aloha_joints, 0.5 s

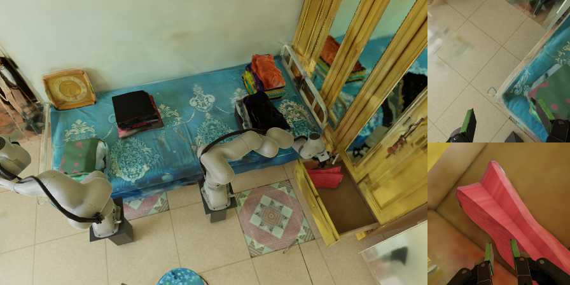R joints -67 88 -33 -52 17 153 59, 30 -1181 318, -28 -38 -88, -72 69 -7, 29. L joints 38 -55 16 -148 15 124 -3, 210 691 892, 32 38 -87, 77 -64 0, 88. Camera -715 -168 2207, 51 -12 -85, -23 -97 0
[0.667, -0.957, 0.282, -2.585, 0.267, 2.167, -0.045, 1.00, -1.166, 1.528, -0.572, -0.912, 0.288, 2.673, 1.021, 0.33]

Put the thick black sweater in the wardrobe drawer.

[0.667, -0.957, 0.282, -2.585, 0.267, 2.167, -0.045, 1.00, -1.129, 1.448, -0.563, -1.038, 0.295, 2.697, 0.997, 0.38]
